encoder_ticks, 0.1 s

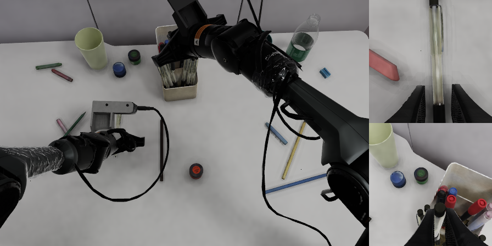R joints 34 110 -95 -2 31 -2, 462 3 245, 59 43 -68, 59 -81 -1, 7. L joints -31 107 -41 -94 -14 71, 331 159 25, 48 -3 -88, -6 -100 0, 21. Camera 18 0 838, 39 -2 -92, -4 -100 0
2431,3305,968,2027,2402,2021,7,1694,3262,1576,981,1886,2858,21

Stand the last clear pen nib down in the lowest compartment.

2428,3328,1053,2021,2301,2023,0,1704,3295,1545,994,1887,2844,21
